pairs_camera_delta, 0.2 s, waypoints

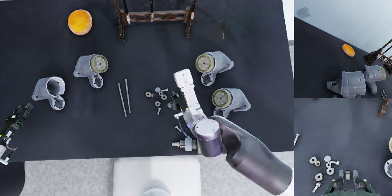R 109 -14 810, -18 -47 87, 94 -34 1, 22. L -412 35 792, 35 -79 50, 80 -3 -60, 41. Camera 868, -4 -16 -99

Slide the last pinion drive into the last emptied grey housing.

R: position x=+0 y=+0 z=+0 rotation rx=+0.0 ry=+0.0 rz=+0.0 grip=+1 | L: position x=+3 y=+2 z=+5 rotation rx=+0.0 ry=+0.5 rz=-0.5 grip=+1
